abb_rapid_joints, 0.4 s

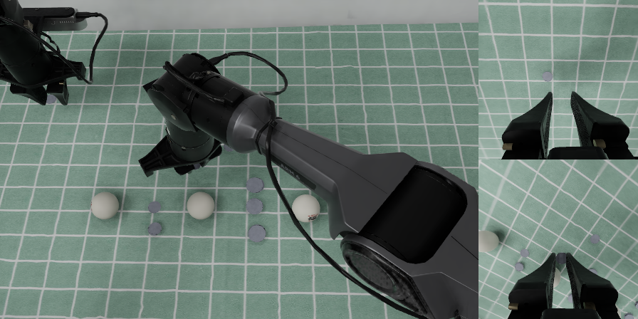R joints 51 133 -116 -4 67 19, 344 80 59, 14 9 -99, 51 -86 0, 18. L joints 3 130 -105 -3 65 5, 473 315 46, 8 1 -100, -1 -100 -1, 28. Camera 10 -13 689, 47 4 -88, 0 -100 -4
T_ROB_R: MoveAbsJ [50.6,133.3,-115.5,-3.6,66.5,19.3], vmax, fine, tool0;
T_ROB_R: g_MoveTo 17.9;
T_ROB_L: MoveAbsJ [3.4,129.6,-105.0,-3.4,65.0,5.2], vmax, fine, tool0;
T_ROB_L: g_MoveTo 28.5;

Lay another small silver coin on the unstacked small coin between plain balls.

T_ROB_R: MoveAbsJ [59.5,138.6,-124.0,-4.7,69.3,22.8], vmax, fine, tool0;
T_ROB_R: g_MoveTo 11.1;
T_ROB_L: MoveAbsJ [6.2,136.2,-114.5,-3.8,67.0,5.5], vmax, fine, tool0;
T_ROB_L: g_MoveTo 27.5;
